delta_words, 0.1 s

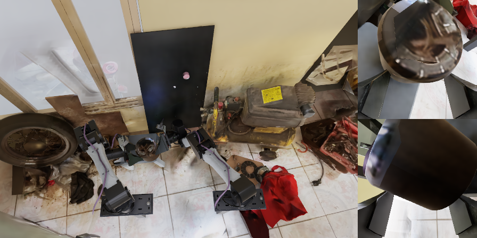R -118 1217 425, -91 5 -41, -14 90 42, 86. L -217 1198 409, 93 20 31, 37 -38 -85, 87. Camera 1413, 1 89 46, 100 -1 0

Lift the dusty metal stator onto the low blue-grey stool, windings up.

R left 20 down 4 away 3 tipaway 8 cw 3 tipleft 2 open 1 L left 13 down 1 away 9 tipaway 3 cw 1 tipleft 3
